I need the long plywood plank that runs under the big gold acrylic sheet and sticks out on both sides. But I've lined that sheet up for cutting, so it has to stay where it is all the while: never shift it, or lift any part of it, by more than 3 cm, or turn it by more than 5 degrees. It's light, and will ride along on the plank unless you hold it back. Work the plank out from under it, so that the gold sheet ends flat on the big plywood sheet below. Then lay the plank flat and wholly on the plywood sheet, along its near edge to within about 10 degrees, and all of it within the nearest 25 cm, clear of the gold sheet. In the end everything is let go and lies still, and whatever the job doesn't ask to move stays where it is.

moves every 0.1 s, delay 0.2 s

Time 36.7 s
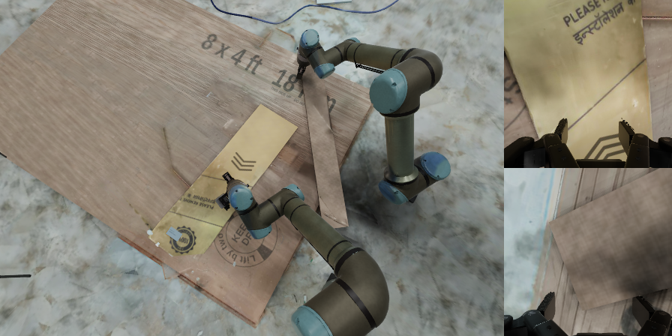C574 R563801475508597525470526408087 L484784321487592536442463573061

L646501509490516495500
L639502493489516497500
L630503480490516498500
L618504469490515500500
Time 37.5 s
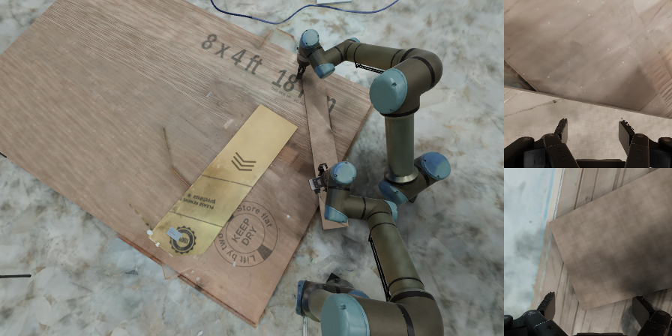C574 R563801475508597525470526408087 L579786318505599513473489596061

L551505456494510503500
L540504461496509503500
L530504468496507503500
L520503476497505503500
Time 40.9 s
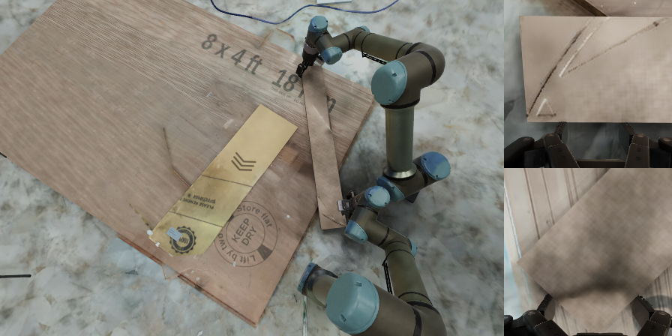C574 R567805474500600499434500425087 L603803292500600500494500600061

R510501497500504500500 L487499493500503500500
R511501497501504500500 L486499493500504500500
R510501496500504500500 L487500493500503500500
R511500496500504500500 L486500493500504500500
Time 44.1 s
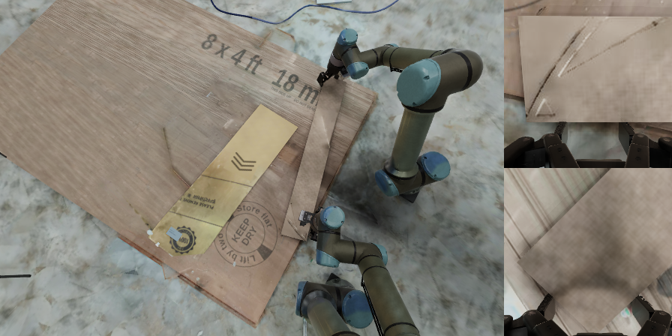C574 R596805457500600500411500454087 L564803275500600500531500595061

R512501490500504500500 L484500496500505500500
R512501490500505500500 L483499496500505500500
R513500490500505500500 L483499497500504500500
R512500490500505500500 L483499497500504500500
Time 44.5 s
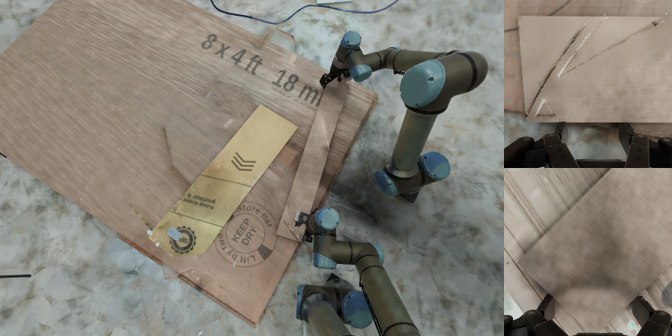C574 R600805454500600500409500459087 L559803274500600500536500593061

R512500490500504500500 L484500497500504500500
R509500493500503500500 L488500498500503500500
R509501492500503500500 L489500499501503500500
R508501492500503500500 L489499499501503500500
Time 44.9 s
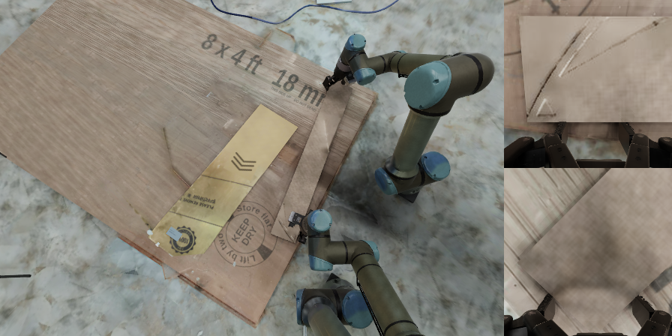C574 R604805450500600500407500464087 L553803272500600499541500591061

R510501490500504500500 L488499499500504500500
R508500492500503500500 L489500499
R508500493500503500500 L489500499500502500500
R507500494500503500500 L491500499500502500500
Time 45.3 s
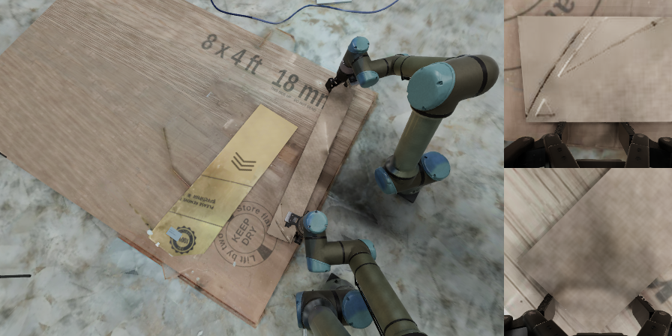C574 R607805447500600500406500467087 L550803272500600500544500590061

R506501495 L492499500
R505501495500502500500 L493500500500502500500
R505501495 L493500500
R505500495500502500500 L493500500501502500500
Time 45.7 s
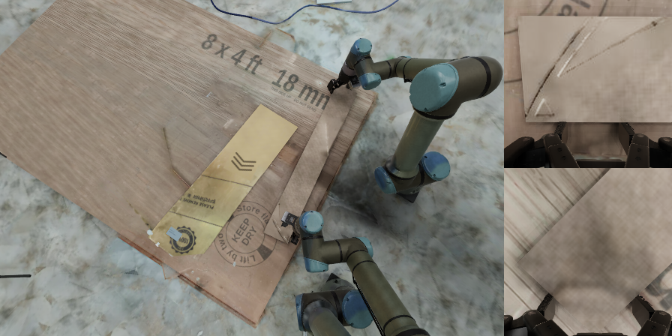C574 R609805445500600500405500470087 L547803271500600499546500589061

R505500496 L494500500
R504501497500502500500 L495499500500502500500
R504501497 L496499500
R503501497 L496499500
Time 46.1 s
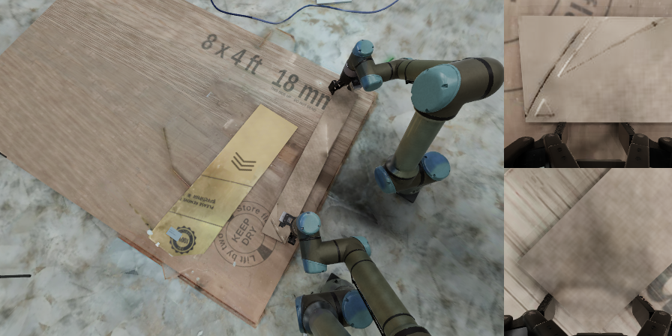C574 R610805444500600500404500472087 L544803271500600500548500588061

R503500497500501500500 L496500500
R503500498 L496500500500501500500
R503500498500502500500 L496500500
R503501498 L496499500
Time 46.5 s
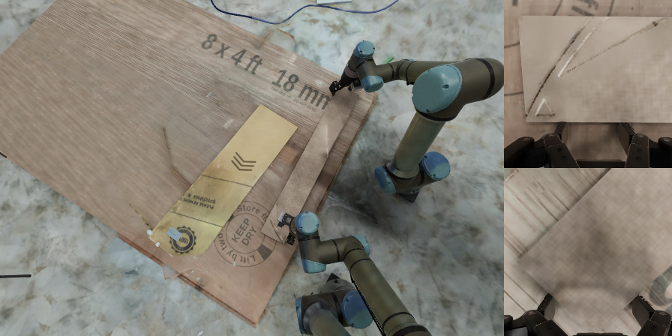C574 R611805443500600500404500473087 L543803271500600500549500587061

R502501498 L497500501
R503501498 L497499501500501501500
R503500498 L497500501
R503501498500501500500 L496499500
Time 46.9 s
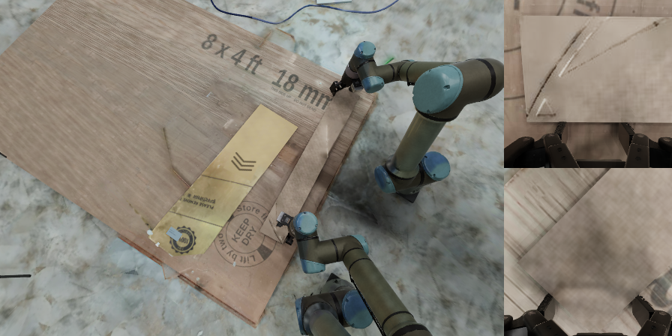C574 R612805442500600500403500474087 L542803271500600499550500587061

R502501498 L497500500501501500500
R502501498 L496499500
R503500497500501500500 L497500500
R502500498 L498500500
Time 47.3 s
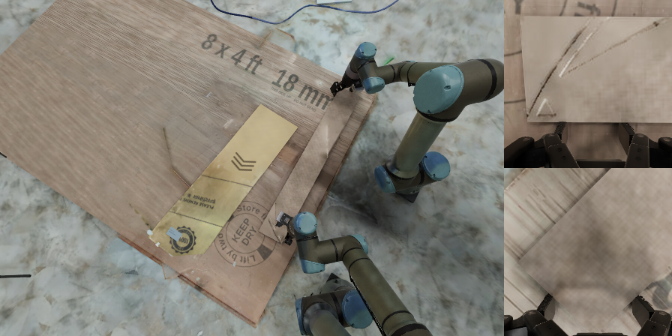C574 R613805441500600500403500475087 L541803271500600500551500586061

hold
hold
hold
hold
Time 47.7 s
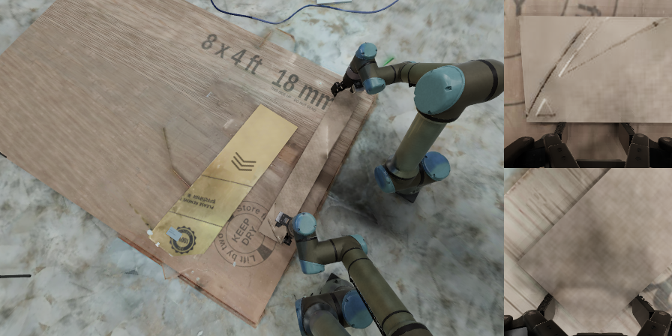C574 R613805441500600500403500476087 L541803270500600500551500586061

R500498503 L502497499
R499495506 L505494497
R499489507 L505488497500500500526
R499485506 L504486496499500500526
R499482504 L503483498500500500526
R499482504 L503483498500501500514
R499483504 L503483499
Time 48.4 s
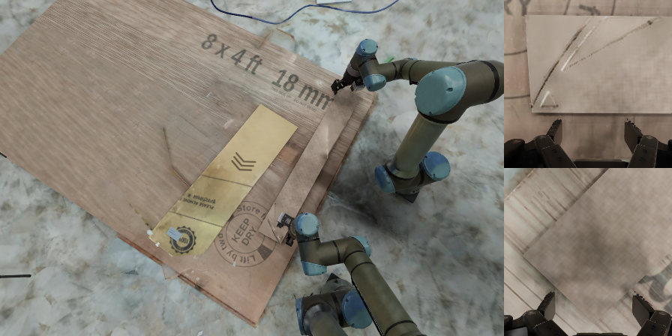C574 R613801442500600500403500476087 L542799269500600500551500586079

R499483505 L503484498
R499483505 L504484499
R499482504 L503483498
R500487503 L502488499
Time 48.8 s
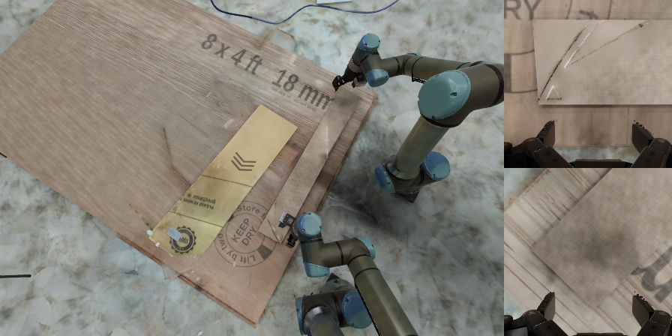C574 R612795444500600500403500476087 L543794269500600500552500585087

R500487503 L502488499
R499487503 L502488499
R499482504 L503483499
R499482503 L503483499
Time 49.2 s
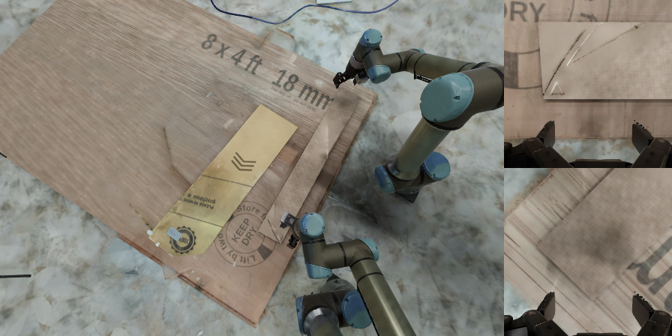C574 R612791444500600500403500476087 L544789268500600500552500585087

R499482503 L503483499
R499483503 L502483499
R499482504 L502483498
R499482503 L503483499
